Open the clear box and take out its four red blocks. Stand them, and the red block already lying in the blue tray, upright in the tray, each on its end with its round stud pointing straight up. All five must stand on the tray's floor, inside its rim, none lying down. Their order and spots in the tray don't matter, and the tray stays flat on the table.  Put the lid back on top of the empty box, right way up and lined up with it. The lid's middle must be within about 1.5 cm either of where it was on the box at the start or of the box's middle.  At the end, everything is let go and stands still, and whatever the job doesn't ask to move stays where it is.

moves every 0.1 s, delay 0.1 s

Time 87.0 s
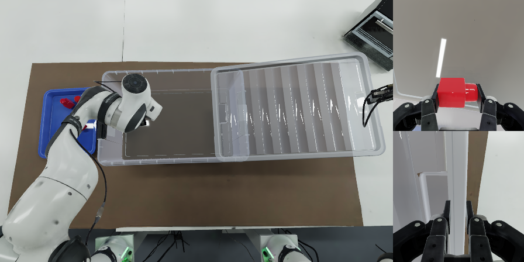C580 R662656302512599500599488504021e619594186 L438712302477597496527503404057e418605197

L509506496498498496490
L510505496498498496490
L510504496499498496490
L510503497499499496490
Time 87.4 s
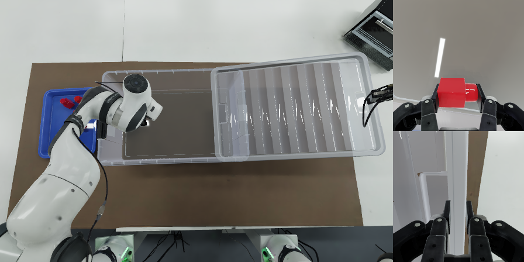C580 R662656302512599500599488504021e619594186 L437714302477597495528502404057e418606198

L510502497499499496525
L510501497499499496525
L510501497499499496525
L510501497499499496516
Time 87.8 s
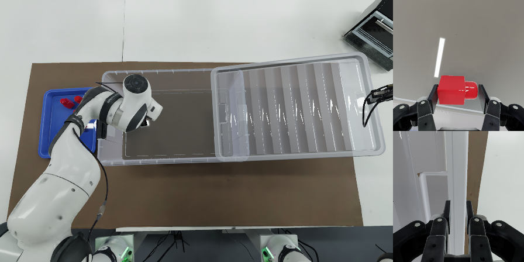C580 R662656302512599500599488504021e619594186 L437714302476597495528502404071e418607198

L510501497499499496500
L510501497499499496500
L508500498499500497500
L505500499
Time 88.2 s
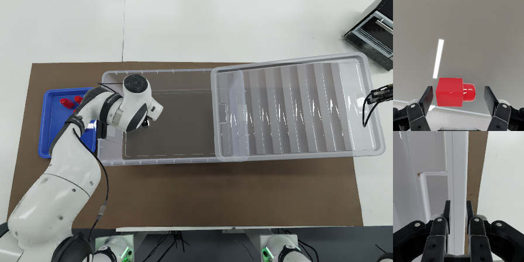C580 R662656302512599500599488504021e619594186 L439715301479598494529500404081e419607198

L503500500
hold
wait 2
L500490500
L500480500
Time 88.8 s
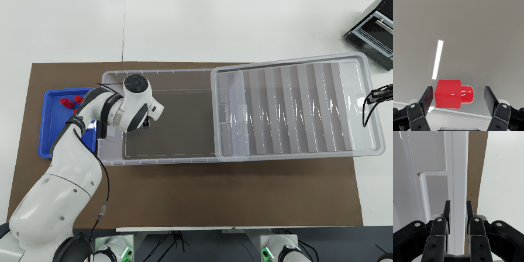C580 R662656302512599500599488504021e619594186 L440714301479598494530500404081e419607198

L499473500499512499487
L498469497499522500487
L497472494498533503484
L496477491498540506500
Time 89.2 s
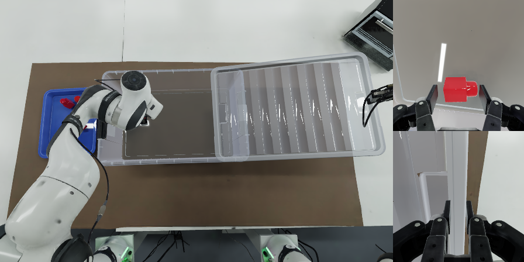C580 R662656302512599500599488504021e619594186 L441709304480598497518501402068e419606197

L494483490500545510493
L494488489502547512500
L493489489504547513494
L493489488505547513500
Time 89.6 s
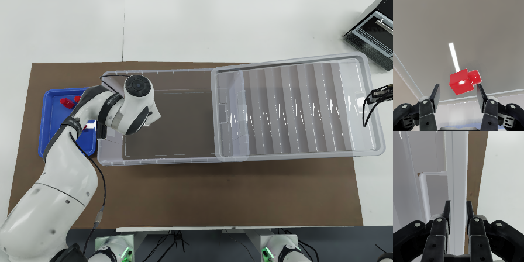C580 R662656302512599500599488504021e619594186 L441705305475597507476500403060e419602194

L492488488507547513500
L491488488508547513500
L491489486509547512500
L490489483509547511500
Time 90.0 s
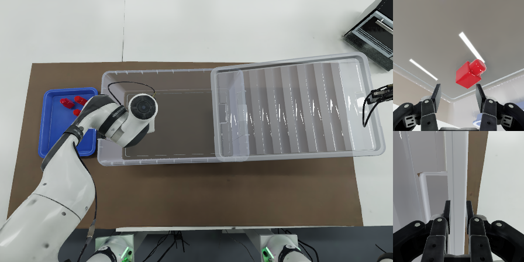C580 R662656302512599500599488504021e619594186 L441704307472592527435502424057e417597188

L489494482508546508500
L489499480506545506500
L490499481503532504500
L491498482502520504500
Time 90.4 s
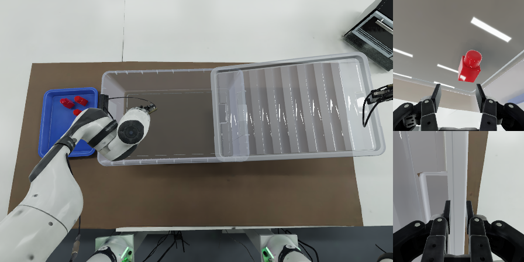C580 R662656302512599500599488504021e619594186 L440704307483588544409503459058e413593183

L496495484501510504500
L500494486501507503500
L501493487501505503500
L499494487501505503500
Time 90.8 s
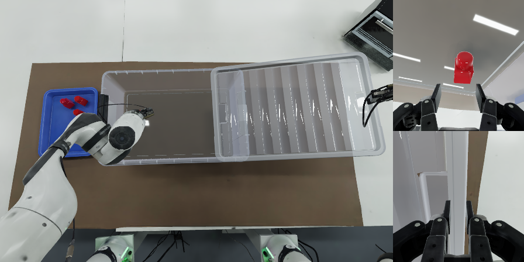C580 R662656302512599500599488504021e619594186 L439704306486588546405502468058e411592181

L499494487501504503500
L499494487501504503500
L499494487501504502500
L499494487501504502500
L498494487501504502500
L498494487501504502500
L498494488501504503500
L498494488501504503500
L498495488501504503500
L498495488501503502500
L498495488500503502500
L498495488500503502500
L498495488500503502500
L496503488501503503500
L494512488501504503500
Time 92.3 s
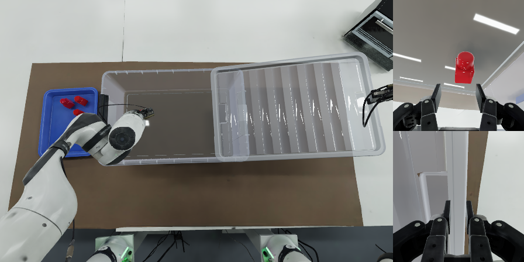C580 R662656302512599500599488504021e619594186 L439704306486587547405502469058e411592181

L493521489501503502500
L493528491
L494528494
L497526497
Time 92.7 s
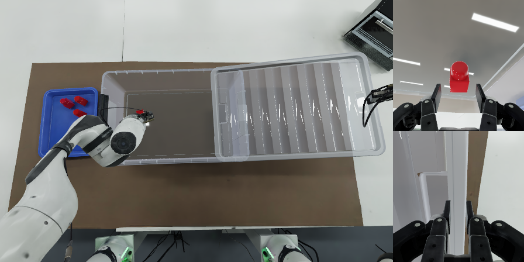C580 R662656302512599500599488504021e619594186 L437709303486587547404499472058e411592182

L500519499
L501512500
L502506500
L501502501
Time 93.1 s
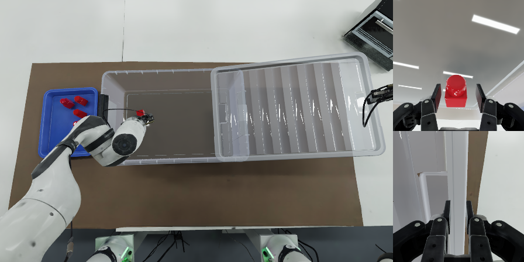C580 R662656302512599500599488504021e619594186 L437714302486587546404500472058e411594184

L501501501502500500460
L501501501502500500460
L501502501502500500460
L501502501501500500462
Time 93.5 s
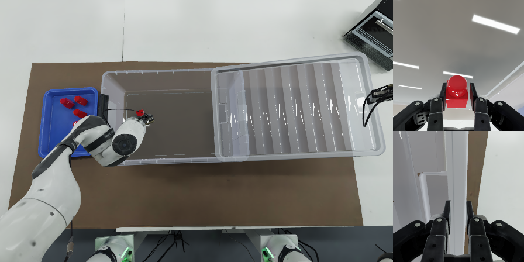C580 R662656302512599500599488504021e619594186 L437715302486587547404500472035e411594184

L501502500501500501468
L501502500501500501468
L501502500501500501468
L501502500
L501502500
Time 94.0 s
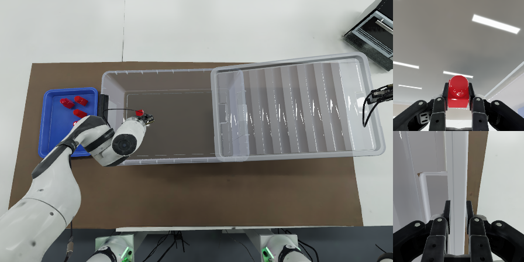C580 R662656302512599500599488504021e619594186 L437714302486587547404500472032e411594184

L501502500
L501502500
L501489500499498499490
L501476500498496499490
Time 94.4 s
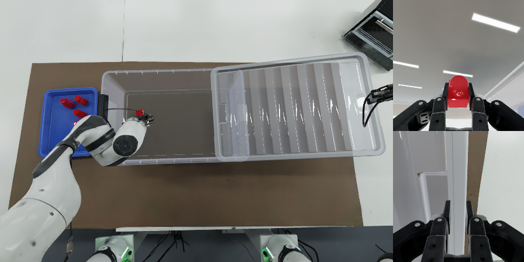C580 R662656302512599500599488504021e619594186 L437714302486587548404499472032e411594184

L500454499494491498490
L499435497490487497490
L496419493486482495490
L493412490484479493490
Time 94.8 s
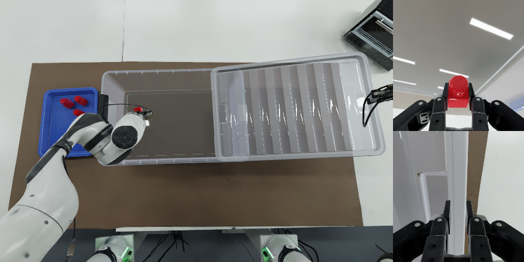C580 R662656302512599500599488504021e619594186 L437705304482589541408500461032e411592181

L490414488482476490490
L490420487481474487490
L487429488481473483490
L485435489482472481490
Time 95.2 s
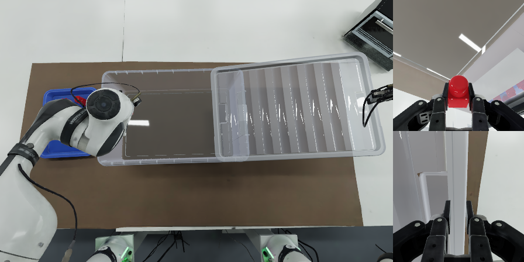C580 R662656302512599500599488504021e619594186 L431676300481596519425498433032e410589175

L477445490483470478490
L471454492484469477490
L463470496486469475490
L458481500488469473490
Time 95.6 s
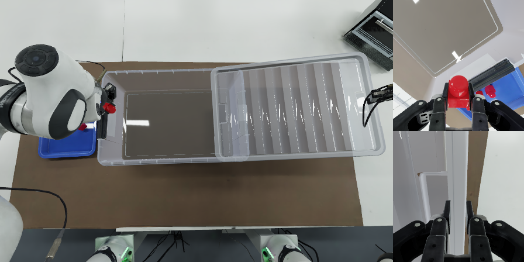C580 R662656302512599500599488504021e619594186 L422661297493600502448498415032e406589177

L455494503491468471490
L454501505492467471490
L454508506495467470490
L456511507497467470490
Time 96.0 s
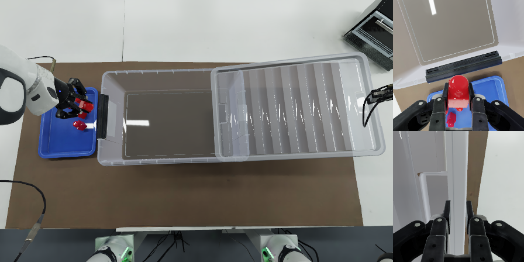C580 R662656302512599500599488504021e619594186 L404660297518598496482499402032e399591180

L457515508501467469490
L457519508504467470490
L457524510507467471490
L456527510509466472490
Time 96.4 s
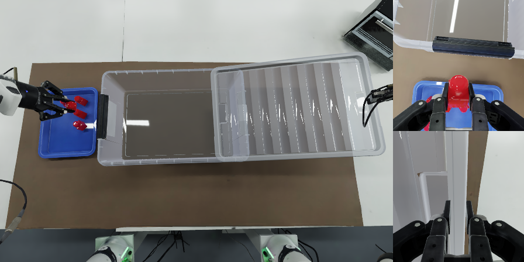C580 R662656302512599500599488504021e619594186 L386666299543590506517498402032e391592181

L456532511512466474490
L455535512514466475490
L453540512517468478490
L451544512518469480490
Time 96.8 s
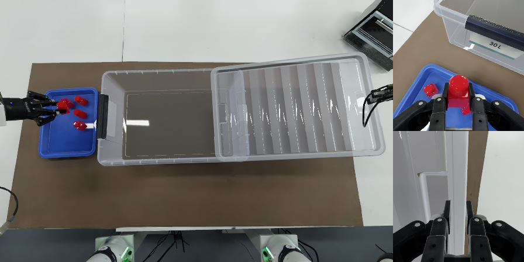C580 R662656302512599500599488504021e619594186 L370677302557576532552497414032e385593179

L453548511518473484490
L456550511517476487490
L465546511515481491490
L472541511513485493490
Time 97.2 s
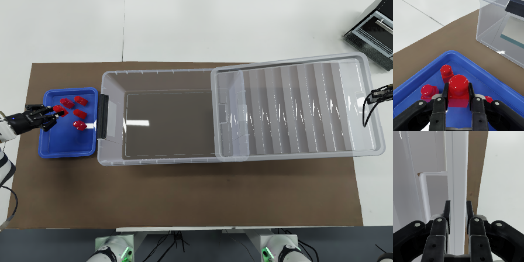C580 R662656302512599500599488504021e619594186 L356694304556560557573497432032e380596182

L482529510511489496490
L489520510510492498490
L494507509508494500490
L496498508507496500490
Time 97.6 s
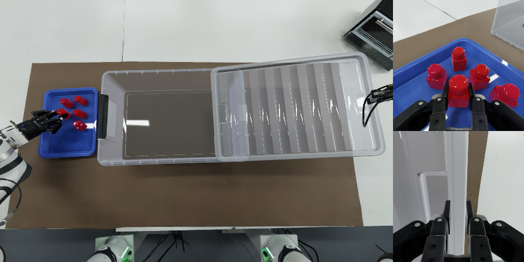C580 R662656302512599500599488504021e619594186 L351706305553554565579496439032e376601186

L497492507507497501490
L496490506507497501490
L496490506507497501490
L497490506507497501490
L497490506507498501490
L497490506507498501490
L497490506507498501490
L497490506507498501490
L497490506507498501490
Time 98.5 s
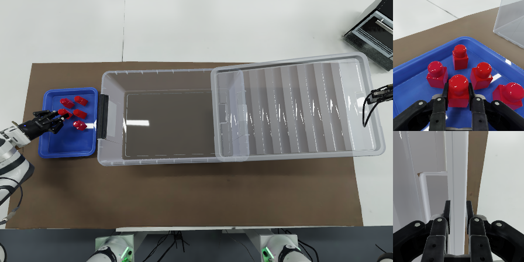C580 R662656302512599500599488504021e619594186 L351708306552554566580496440032e375601187

L497491504506498501490
L498493502504499501490
L500496500
L501496499
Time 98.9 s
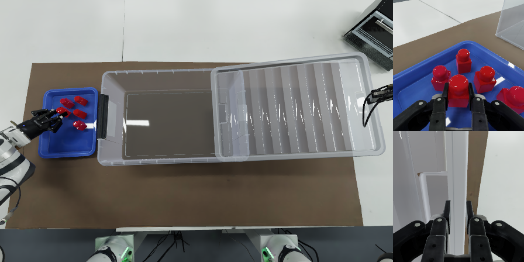C580 R662656302512599500599488504021e619594186 L350706307551551569581499441032e374601187

L501496499
L501497499
L500497499
L500497499
L500497499
L501497499
L501497499
L501497499
L501497499
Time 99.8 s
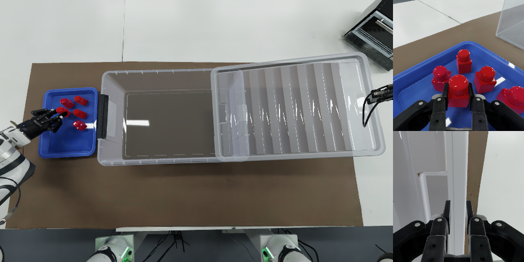C580 R662656302512599500599488504021e619594186 L350706307551551569581499441032e374601187

R494500500 L501502499
R489500500 L501507498
R478500500 L501512498501499500490
R468499500 L501516498
R455499499 L501516499
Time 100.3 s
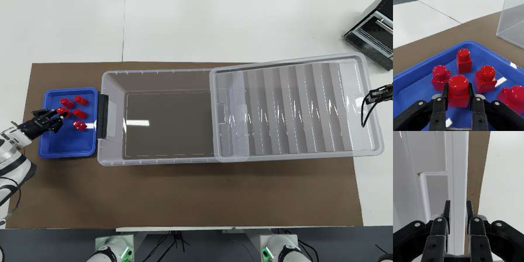C580 R660656302511599500599489505021e618593186 L350707307550550570581500442032e374601187

R446499499 L500515500
R436499498501502500490 L499512501
R430499497 L499509502
R425499497501502501490 L499507502
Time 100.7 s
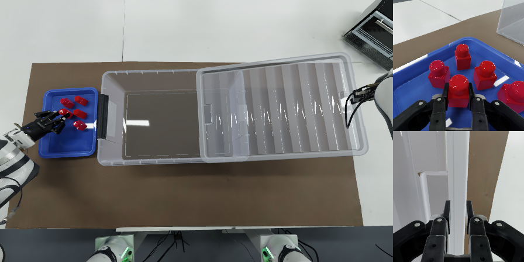C580 R644656302511599500599489506021e615592184 L350709306550550571582500442032e374602187

R423499497501502502490 L499506503
R422499497501503503490 L499506503500500500524
R422499498501503503490 L499506503500500500524
R422500498500503504490 L499506503500500500524
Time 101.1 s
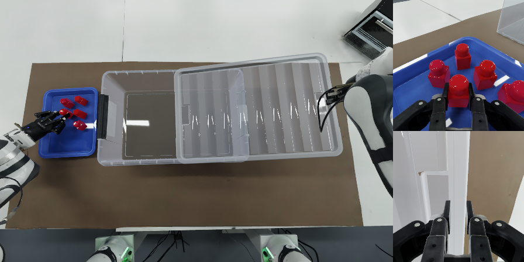C580 R622656301509600500599491506021e609589181 L350710306550550571582500442036e374602187

R421499498500503505490 L499506502500500500516
R423499497500503505490 L497498501
R424499497500503506490 L496489499
R427499497499503506490 L491471493
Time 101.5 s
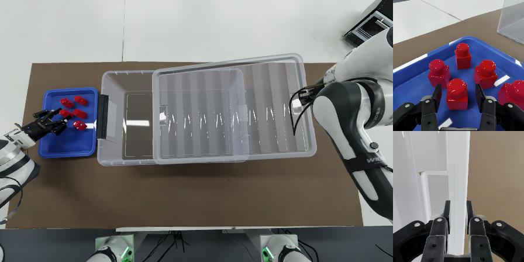C580 R599656301508600501599492506021e605589180 L350710306550550571582500442056e374602187

R429500497499503506490 L486454486
R432501498499503507490 L484436479499501499514
R434502500499503507490 L484426471498502498514
R438504502498503507490 L487429464497503498523
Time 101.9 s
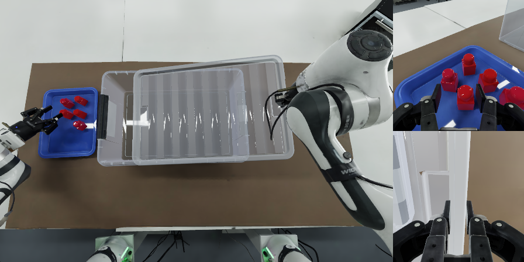C580 R579656298506600501600494506021e601589180 L344695305548548573583503444070e376597181

R441507504498503507490 L489436461496502498510
R445511507498503507490 L492451461495502498509
R448514508498503506490 L495463463495502498500
R455519509499503506490 L498478469495503498500
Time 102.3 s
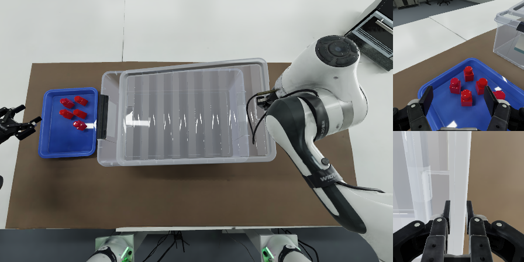C580 R567658297505600501600495506021e598590181 L339678299548548574583504444081e379591173

R461522510499503506490 L499488473494503498500
R469524510499503505490 L502497479494503498500
R475525508499503505490 L504500484494502498500
R480524507500503504490 L505501486495502498500
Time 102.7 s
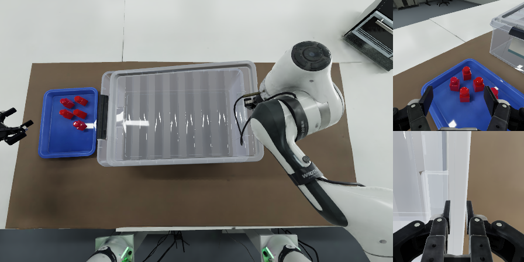C580 R559665297503600500600497506021e596592184 L337673294548548574582504444081e380589169

R483523506500503504490 L505501487495502498500
R485519504500503504490 L505500488495502498500
R487516503500503504490 L505499488495502498500
R487511503500503504490 L505499488495502498500
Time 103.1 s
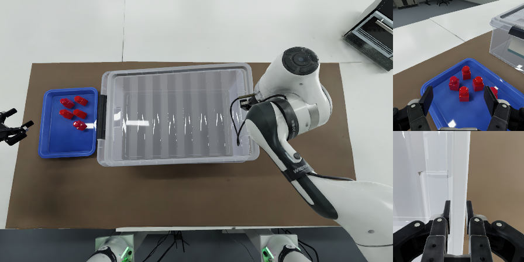C580 R558670298503600500600497507021e596593185 L338674294548548574582504444081e380589169

R488508503500503504490 L505499488495502498500
R488506503500503504490 L505499488495502498500
R488505503499503503490 L505499488495502498500
R488504503499503503490 L504499490496502499500
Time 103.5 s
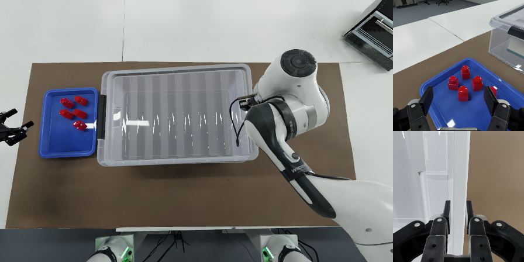C580 R557671298503600500600497507021e596593185 L338674293549549572582502443081e381589169

R488504503499503503490 L503499493497501499500
R488504503499503503490 L502500496
R489504503499503503490 L503501498
R489504503499503503490 L502502499
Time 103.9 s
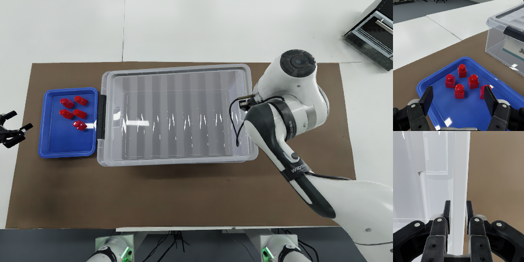C580 R557671298503600500600497506021e596593185 L338673291550549571582500442081e381588168

R491502504500503503490 L502502500
R493500504500502503490 L502501500
R494500505500502503490 L502501500
R494500505500502503490 L502501500
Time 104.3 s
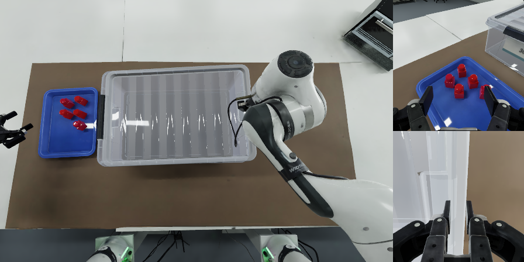C580 R556672298502600500600498506021e596593185 L338673291550550571582500442081e381588168

R494500505500502503490 L502501500
R494500505500502503490 L502501500
R494500505500502503490
R495500505500502502490
R497500505
R498500504
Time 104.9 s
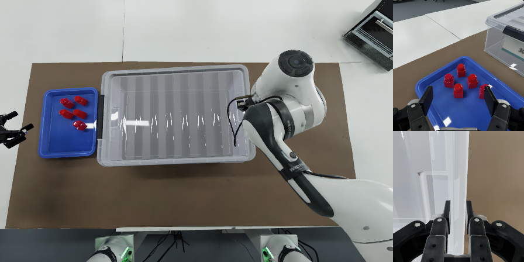C580 R555672298501600499600499505021e596593185 L339674291550550570582500442081e381588168

R498500504
R497500504
R497500504
R497500504
R497500504
R497500504
R498500503
R498500502
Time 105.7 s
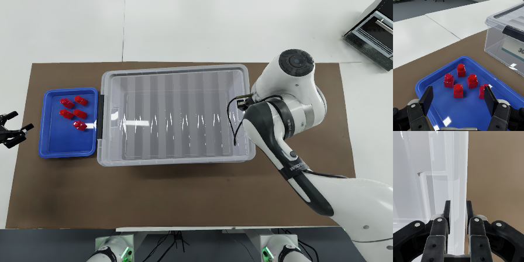C580 R555672298500600499600500504021e596593186 L339674291550550570581499442081e381588168

hold
hold
hold
R499500501500501501529
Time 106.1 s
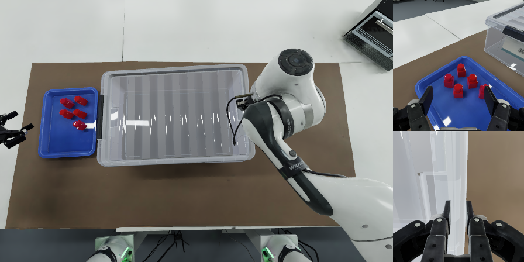C580 R555672299500600499600500504021e595594186 L339674291550550570581499442081e381588168

R499500500500500501529
R499495500500500500529
R501490499500500499521
R504474497500499499509
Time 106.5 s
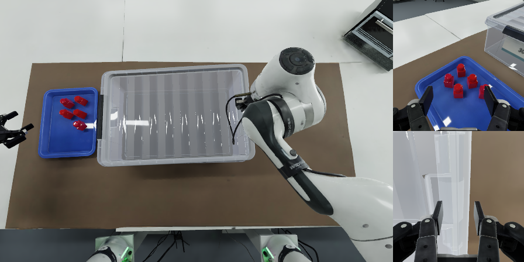C580 R553671299498600500600502503045e595594186 L339674291550550570581499442081e381588168

R507459495
R514445494498499498510
R519436493498499498510
R526438492498498498519
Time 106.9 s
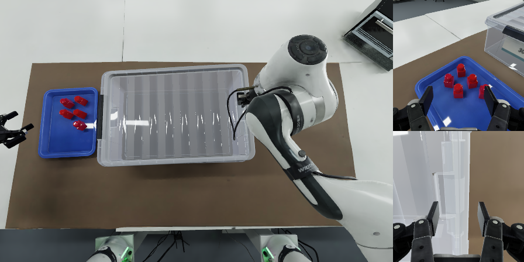C580 R553660300498600501600502502055e595594186 L339674291550550570581499442081e381588168

R531443493498498498510
R532456493498497499520
R532467494498497499511
R525482494498496499510
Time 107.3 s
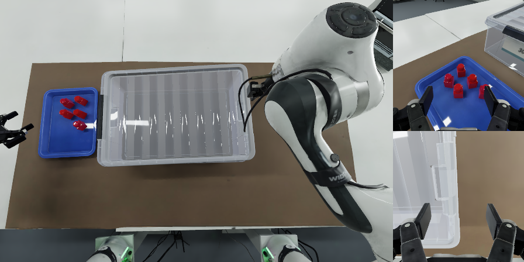C580 R559641300499600502600501501080e596594187 L339674291550550570581499442081e381588168

R519492493497496499500
R513499493497496499500
R511501493497497498500
R511502494498497498500
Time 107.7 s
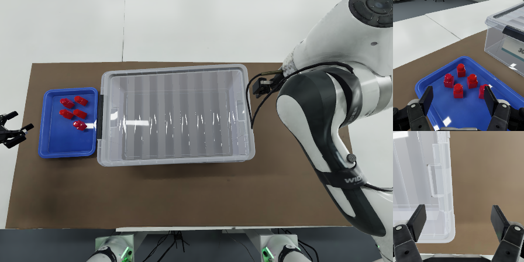C580 R561639300498600502600502501080e596594187 L339674291550550570581499442081e381588168

R511502494498497498500
R511501494498497498500
R511501494498497498500
R511501494498497498500
R511501494498497498500
R511501494498497498500
R511501494498497499500
R509501496
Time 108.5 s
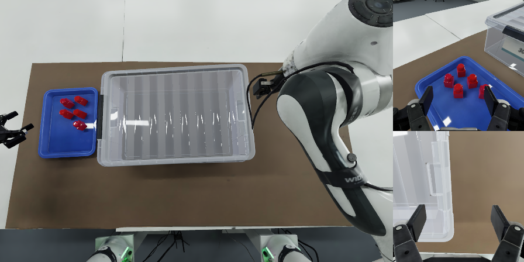C580 R562639300499600501600501502080e596594187 L339674291550550570581499442081e381588168

R506500496
R503500496
R501500496
R501500496
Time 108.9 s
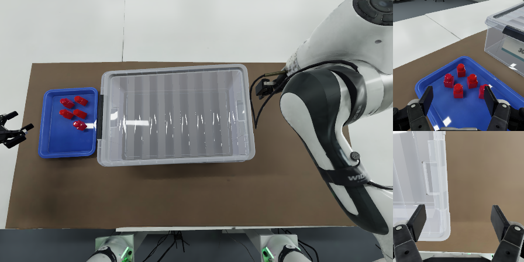C580 R564639300499600500600501503080e597594187 L339674291550550570581499442081e381588168

R501500496
R501500496
R501500496
R501500496
R501500497
R502500497
R502500497
R502500497
R502500497
R502500497
R502500497
R502500498
R502500498
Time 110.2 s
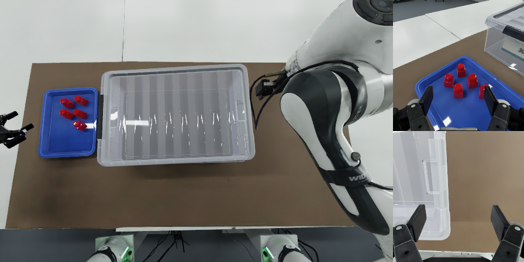C580 R564639299499600500600501504080e597594187 L339674291550550570581499442080e381588168

hold
hold
hold
hold
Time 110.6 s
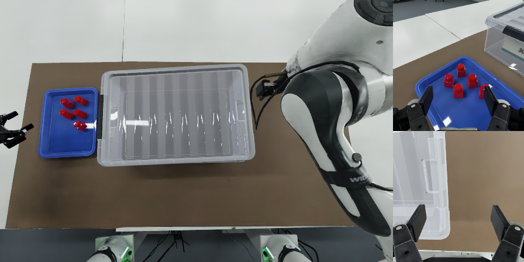C580 R564639299499600499600501504080e597594186 L339674291550550570581499442080e381588168

hold
hold
hold
hold
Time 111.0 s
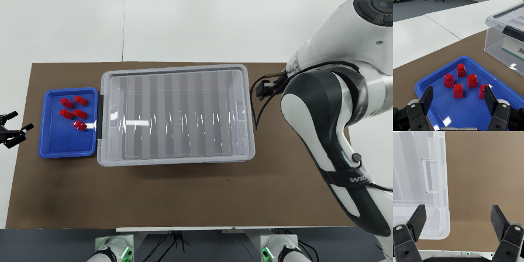C580 R564639299499600499600501504080e597593186 L339674291550550570581499442080e381588168

done
